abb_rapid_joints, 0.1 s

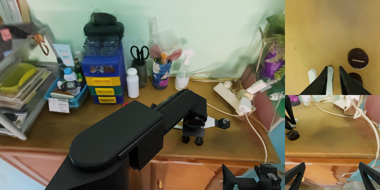R joints 3 5 -2 -113 -6 -1 43, 437 -240 14, 92 -2 -39, -2 -100 0, 99. L joints 77 10 -89 33 46 -51 -49, 573 -112 19, 21 -17 -96, -96 17 -24, 21. Camera 240 63 550, 69 2 -72, 2 -100 -1
T_ROB_R: MoveAbsJ [2.8,5.5,-2.5,-112.7,-5.8,-1.0,42.9], vmax, fine, tool0;
T_ROB_R: g_MoveTo 99.1;
T_ROB_L: MoveAbsJ [77.2,9.5,-88.9,32.5,46.0,-50.5,-49.4], vmax, fine, tool0;
T_ROB_L: g_MoveTo 21.2;

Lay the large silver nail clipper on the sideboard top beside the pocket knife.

T_ROB_L: MoveAbsJ [79.8,5.6,-86.2,39.7,50.5,-49.5,-55.4], vmax, fine, tool0;
